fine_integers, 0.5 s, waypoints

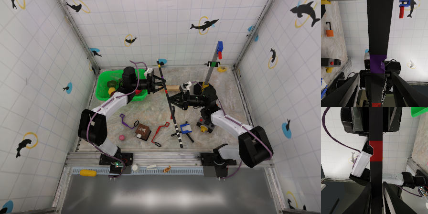R 235 -22 302, 3 100 5, 2 5 -100, 14. L 334 11 305, 6 -100 -6, -2 -6 100, 41. Camera -177 1 945, 50 4 -87, 1 -100 -4
23465,-2229,30201,-15199,105,-434,1370,33363,1070,30488,16277,286,597,4060

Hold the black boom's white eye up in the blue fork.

23466,-2229,30199,-15226,113,-414,0,33578,833,30577,16220,307,719,3968
